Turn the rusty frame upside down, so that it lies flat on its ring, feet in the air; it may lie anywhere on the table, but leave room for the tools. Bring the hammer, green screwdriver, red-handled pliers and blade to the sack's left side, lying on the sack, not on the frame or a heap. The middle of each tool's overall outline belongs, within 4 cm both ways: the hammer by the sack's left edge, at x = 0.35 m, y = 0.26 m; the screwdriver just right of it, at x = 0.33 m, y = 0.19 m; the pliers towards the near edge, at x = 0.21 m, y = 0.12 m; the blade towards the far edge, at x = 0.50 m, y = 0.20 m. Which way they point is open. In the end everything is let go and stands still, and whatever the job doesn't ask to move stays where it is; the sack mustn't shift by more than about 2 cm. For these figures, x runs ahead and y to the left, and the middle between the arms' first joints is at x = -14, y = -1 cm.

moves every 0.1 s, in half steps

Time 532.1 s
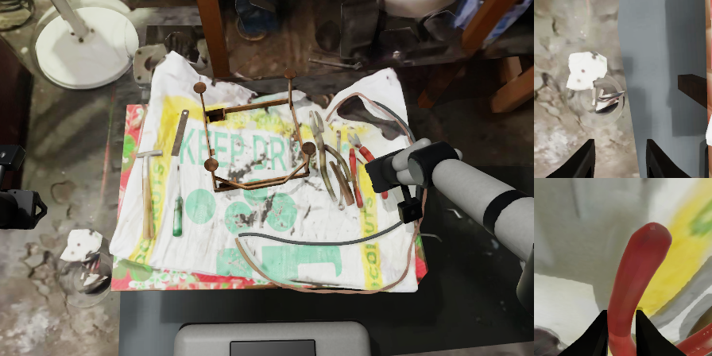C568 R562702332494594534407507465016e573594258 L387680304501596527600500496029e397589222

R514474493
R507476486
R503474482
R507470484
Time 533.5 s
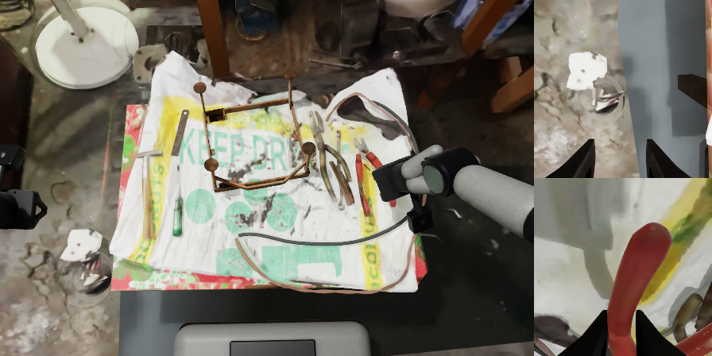C568 R564695325496594534407508465016e581586254 L387680304501596527600500496029e397589222

hold
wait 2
R494500494500498500490e502498498
R479498479496492496490e504494496
R458496456490484493490e508488496
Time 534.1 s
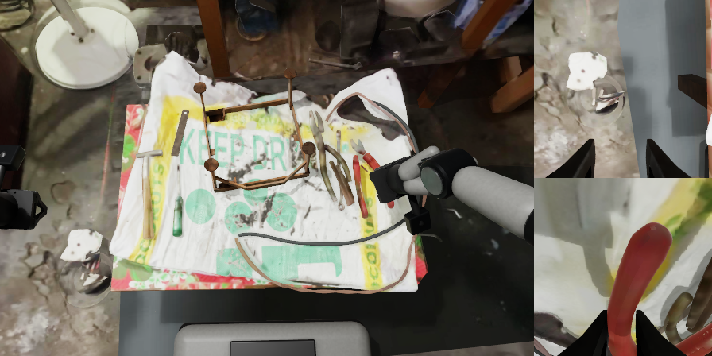C568 R561695323495594533408509462016e582585253 L387680304501596527600500496029e397589222

R440492433485474489490e508482494
R435486417485468487490e510478491
R439480405485464483490e511474489
R445472401487462483490e513474487
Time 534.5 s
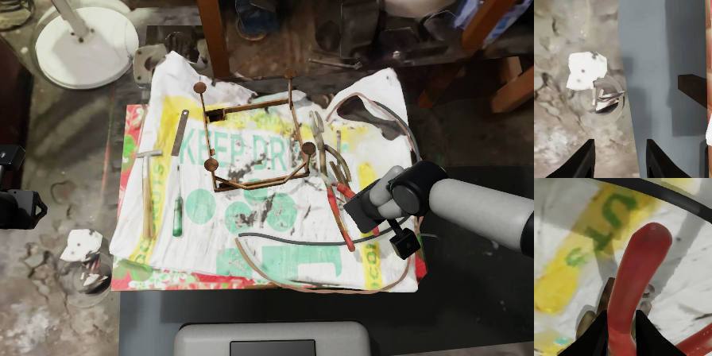C568 R547692305498598522420512441016e584581252 L387680304501596527600500496029e397589222

R453468402489462483490e513474487
R463466408493464482490e511476487
R474468421495468484490e509478489
R481472441497476490490e508484492
